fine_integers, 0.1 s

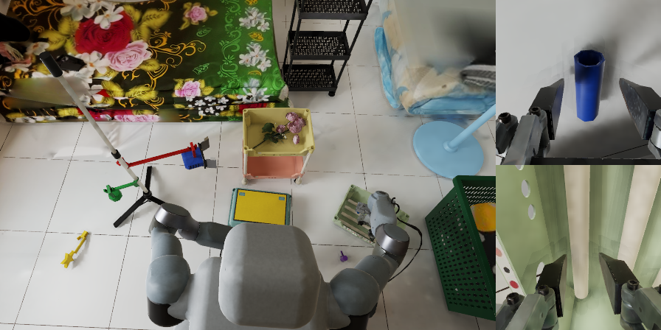R 364 -592 23, -26 -24 -93, 87 -47 -12, 30. L 128 17 21, -36 0 -93, -36 -92 14, 50. Camera -48 40 1535, 45 1 -89, 6 -100 2
36351,-59172,2326,25793,15711,-5439,2989,12845,1719,2055,29630,-5866,-5488,4970

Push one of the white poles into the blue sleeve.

35837,-59387,1697,25877,15647,-5475,2839,12843,1994,1447,29677,-5842,-5447,4732
